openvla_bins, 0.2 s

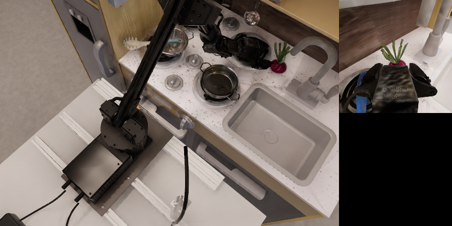R 268 -160 766, 93 12 36, 5 90 -43, 52. Camera 660, 0 -42 -91

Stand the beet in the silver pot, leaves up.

129 129 128 127 130 126 243
